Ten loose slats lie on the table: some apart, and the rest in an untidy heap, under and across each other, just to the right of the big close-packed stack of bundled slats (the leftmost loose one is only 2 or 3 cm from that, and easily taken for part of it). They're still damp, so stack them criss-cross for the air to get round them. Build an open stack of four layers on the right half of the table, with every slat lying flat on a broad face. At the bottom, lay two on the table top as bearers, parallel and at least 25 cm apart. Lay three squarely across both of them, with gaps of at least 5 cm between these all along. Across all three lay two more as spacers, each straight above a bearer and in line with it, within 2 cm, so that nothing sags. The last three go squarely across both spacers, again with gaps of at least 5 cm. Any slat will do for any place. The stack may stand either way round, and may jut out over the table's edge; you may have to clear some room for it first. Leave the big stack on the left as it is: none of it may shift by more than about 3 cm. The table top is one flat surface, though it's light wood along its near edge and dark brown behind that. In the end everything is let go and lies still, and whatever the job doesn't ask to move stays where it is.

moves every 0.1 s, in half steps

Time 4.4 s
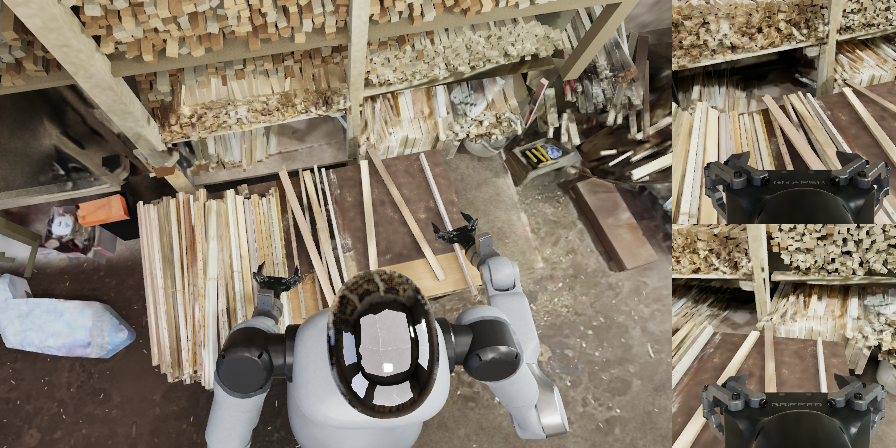C571 R582830374472556578594502533102e607771226 L449830336509557582599501489102e428753190

R492504500498502500460
R484508499494502500460
R460524498488504497463
R446538499486506495481
R416562496480508497492
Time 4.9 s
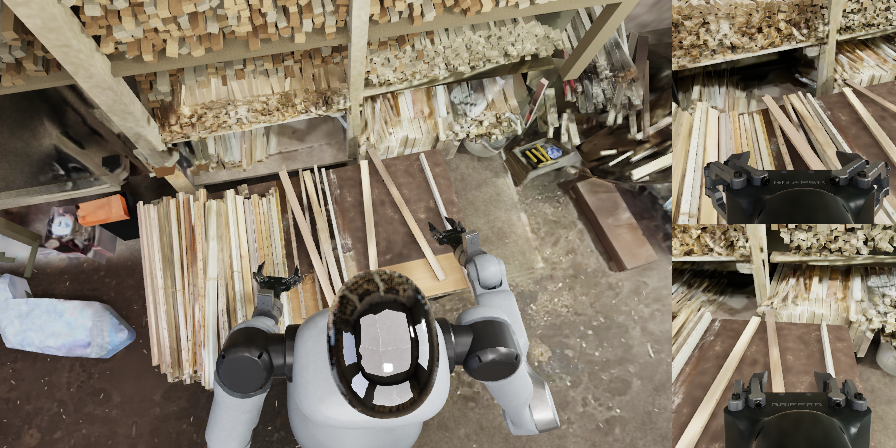C571 R575838372477565573596502528056e604774230 L449830336509557582599501489102e428753190

R406578495474512497500
R392584496472512497500e443550555
R394588498470512494500e531520600
R392590496470510494500
R402600489469506488500
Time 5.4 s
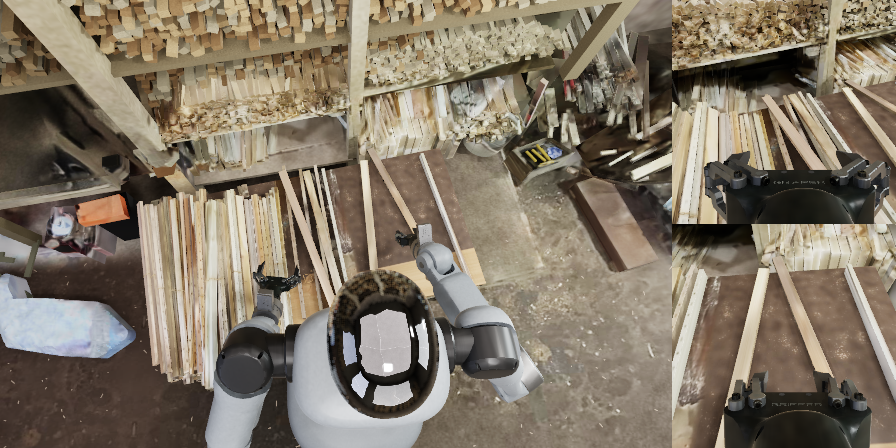C571 R550861370489583555599504514055e601782249 L449830336509557582599501489102e428753190

R398598489468506490500e481524633
R404594495470510492500e444528617
R420582502476508493500
R432574498480506495500
R458554498486506495500
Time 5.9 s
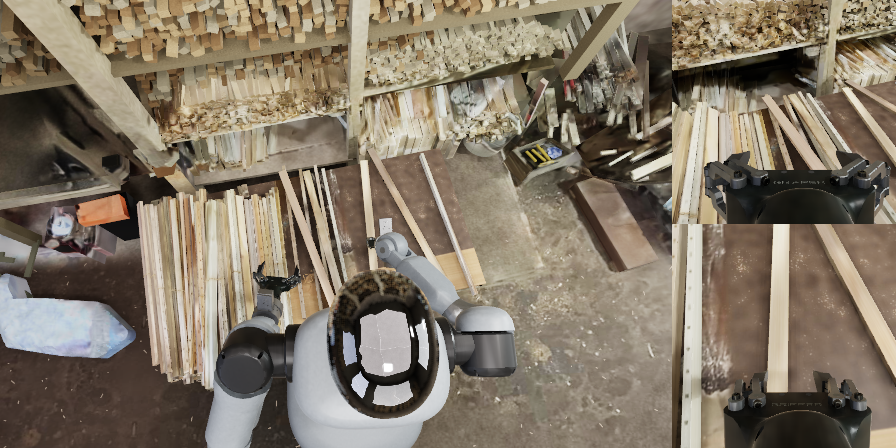C571 R529882368497593536600501506055e589788272 L449830336509557582599501489102e428753190

R474534499492504498500e484500545
R490516499e506494534
R506504506
R506500502
hold
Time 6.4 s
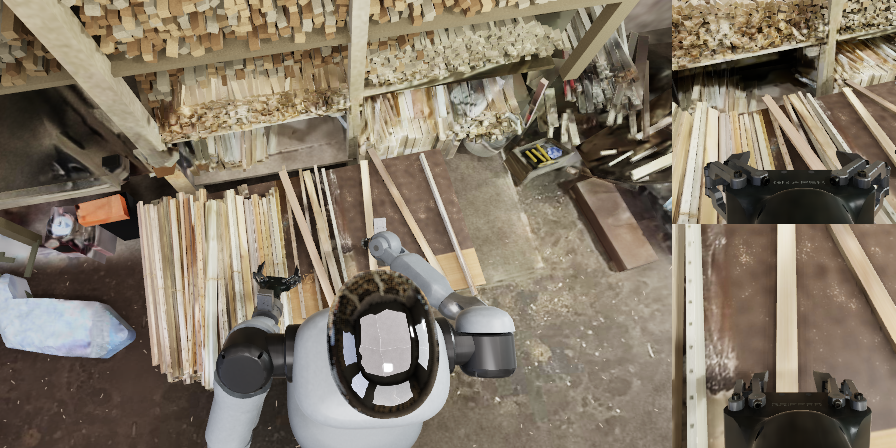C571 R527885368498594533600501505055e587788277 L449830336509557582599501489102e428753190

hold
R500506502
R498510502
R496510500e515490527
R492510500e518488535
R502512504
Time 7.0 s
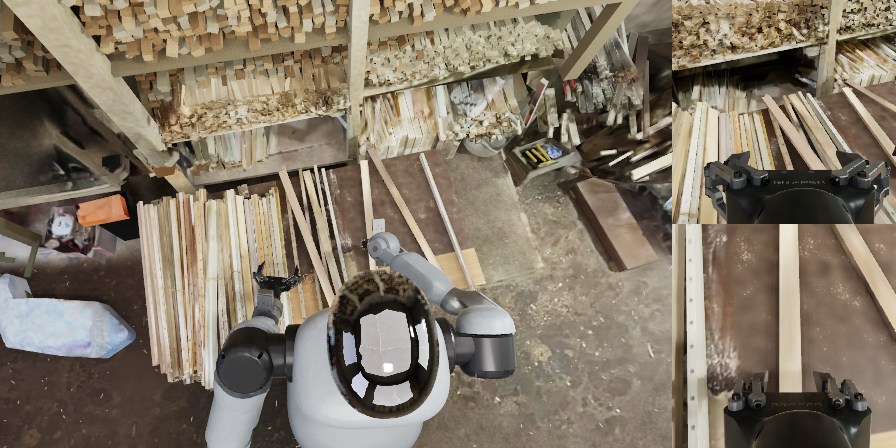C571 R526887368497594534600501504055e589787280 L449830336509557582599501489102e428753190

R502510502
R500510500e511490527
R496512502e514486535
R506510504
R504510502
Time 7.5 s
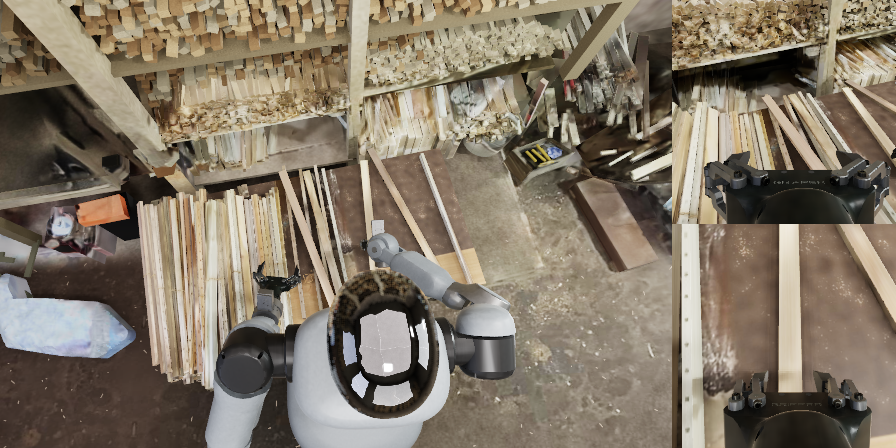C571 R526890368498594534600500505055e591785286 L449830336509557582599501489102e428753190

R500512500
R500510502e509488526
R498508502e510486533
R506506506
R504510500
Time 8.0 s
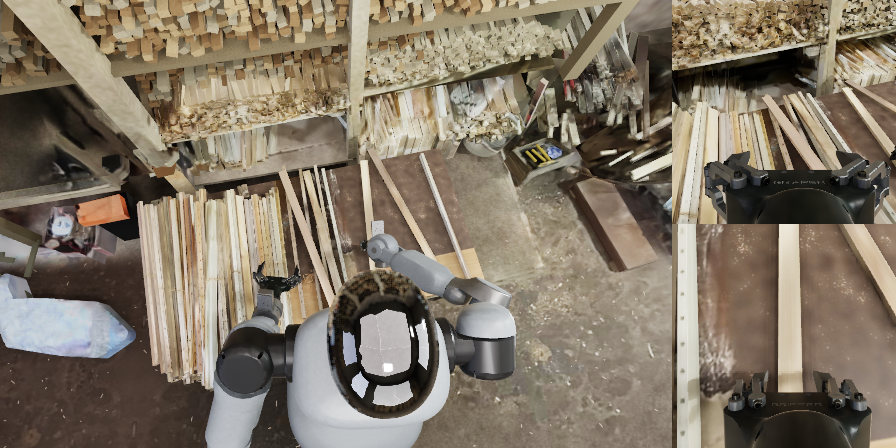C571 R526892368498594534600500505055e592783289 L449830336509557582599501489102e428753190

R500512500
R498510500e501494518
R498510502e501492522
R502510504
R504510502
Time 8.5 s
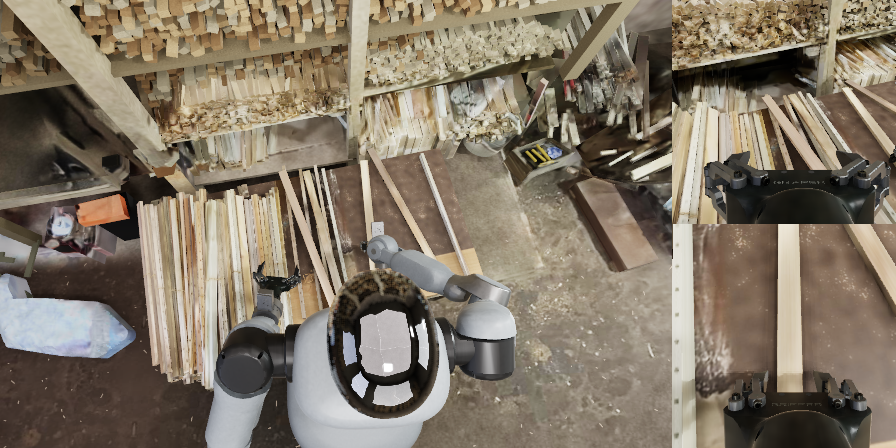C571 R526895368498594534600500505055e592782292 L449830336509557582599501489102e428753190

R500510500
R496510502
R496510502e497494516
R500500500
R500500500
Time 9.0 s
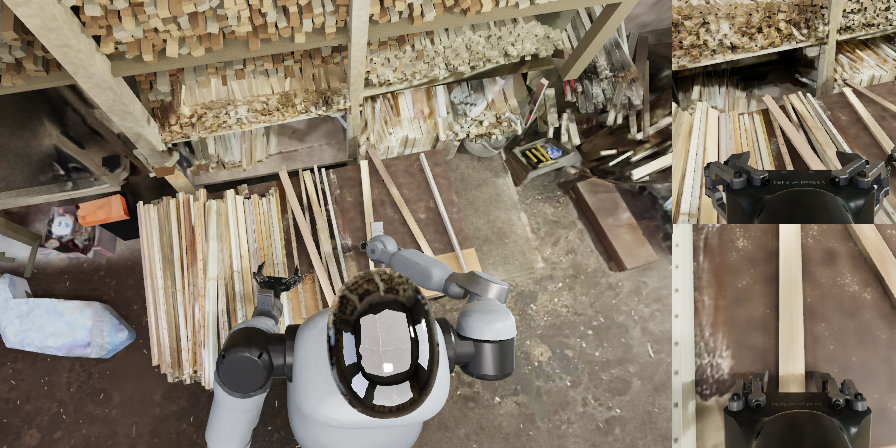C571 R526896369498594534600501505055e592782294 L449830336509557582599501489102e428753190

hold
hold
hold
hold
R498498500500502500460
R500494498500502500460
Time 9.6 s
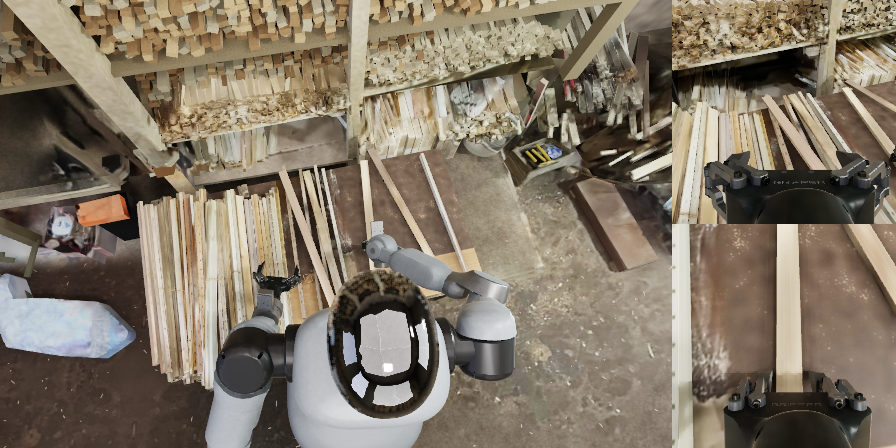C571 R526895369499594534600500504038e592782294 L449830336509557582599501489102e428753190

R496494498500500502460
R498496498502500502471
R500498500502500500471
R500498500500500500471e505494510
R500488500e511492511
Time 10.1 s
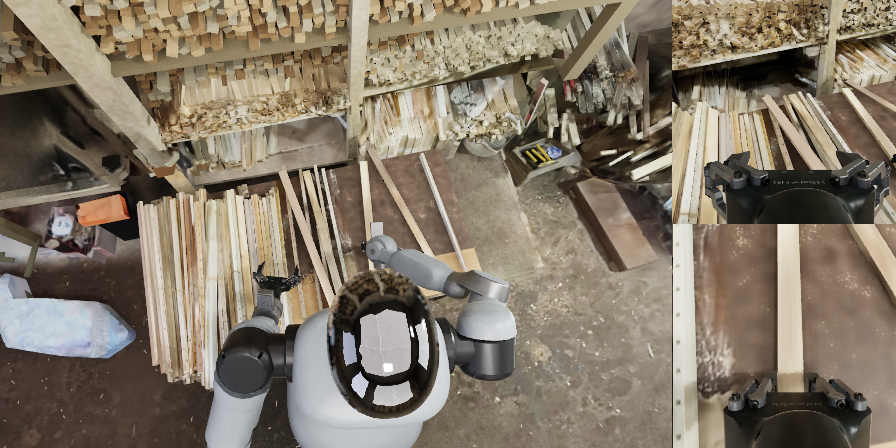C571 R526895368498594534600501504030e593781295 L449830336509557582599501489102e428753190

R502478506
R504466496500498500490
R509456488
R526468471502494502490
R535486450500490502490
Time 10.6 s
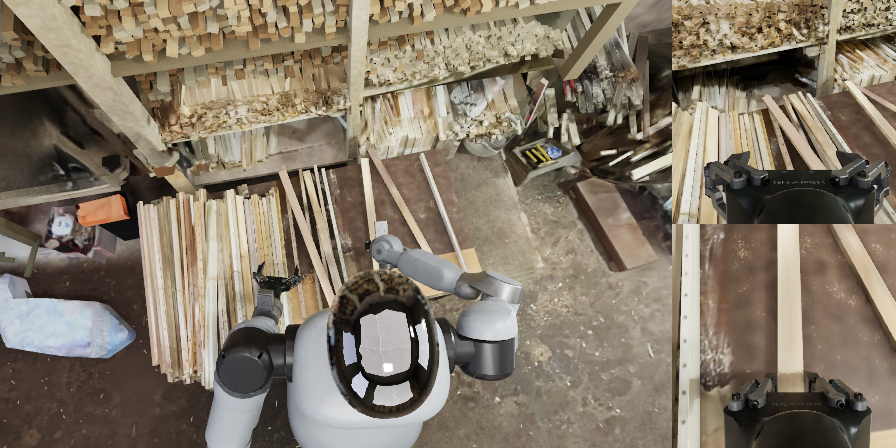C571 R528887367497594535600501506030e599779293 L449830336509557582599501489102e428753190

R552500429498486500490
R552498423498484500490
R548506430498486500490
R537512442500490502490
R522522463500494500490
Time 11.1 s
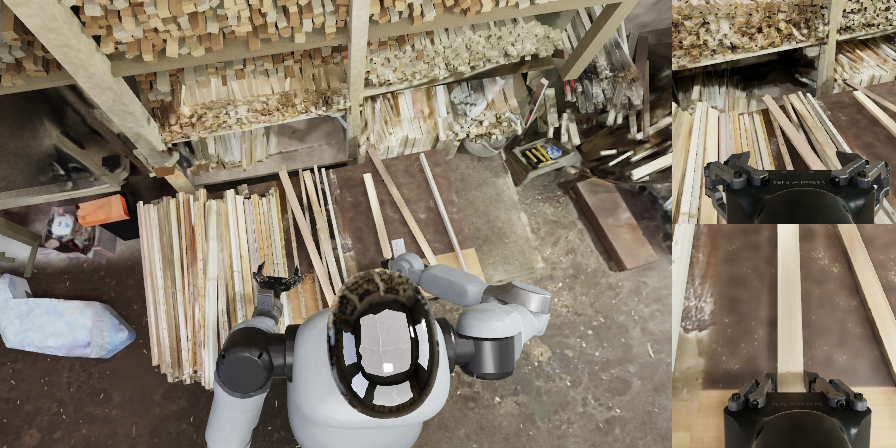C571 R540888352493594534598500518030e615772285 L449830336509557582599501489102e428753190

R513534477e502498502
R501528490e494502508
R500520498
R498508502
hold
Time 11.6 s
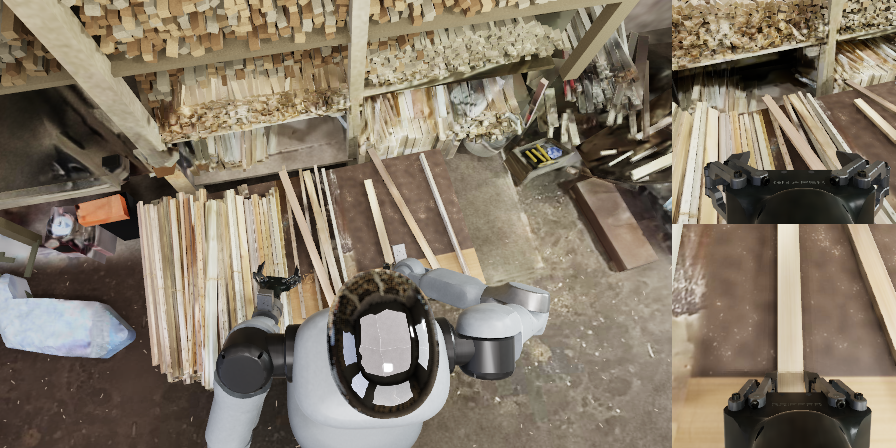C571 R543894348494594533598500519030e614773286 L449830336509557582599501489102e428753190

hold
hold
hold
R498502502500500502516
R498504500500500502516
R502492500500500500513
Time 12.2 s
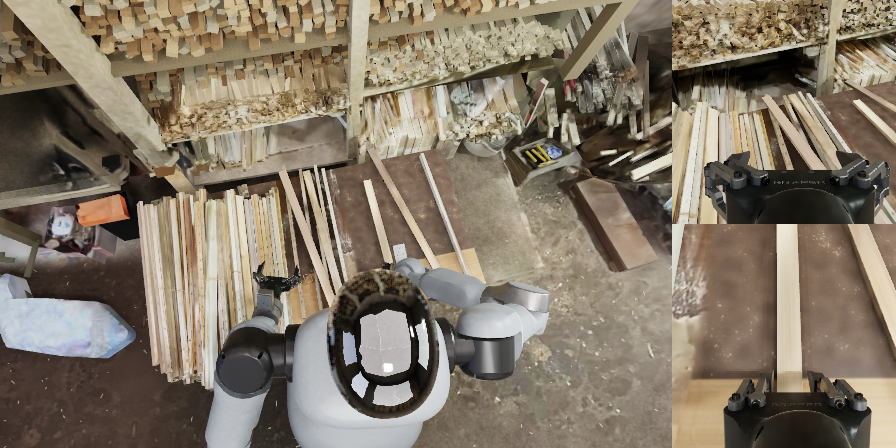C571 R542894349493594533598500519042e615772286 L449830336509557582599501489102e428753190

R500482498
R516458507
R531440516
R560448531500498500500
R576466538
